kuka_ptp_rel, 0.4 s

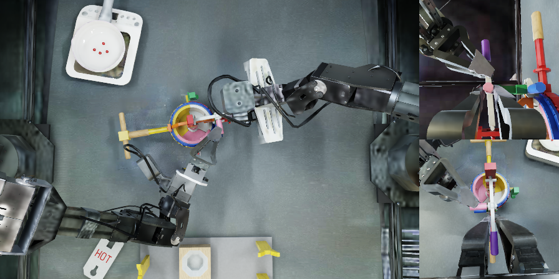R joints -24 -2 26 -143 -36 122, 98 -37 142, -11 63 -77, 98 17 0, 5. L joints -19 32 16 -87 -88 -48, 61 -11 139, 92 -40 0, 0 1 -100, 10. Camera 0 7 849, 7 0 -100, 0 -100 0

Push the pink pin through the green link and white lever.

R: PTP_REL {A1 0.12, A2 0.00, A3 0.00, A4 0.00, A5 -0.04, A6 0.00}
R: GRIP(0.0)
L: PTP_REL {A1 0.28, A2 -0.07, A3 0.19, A4 0.23, A5 0.20, A6 -0.14}
L: GRIP(0.0)
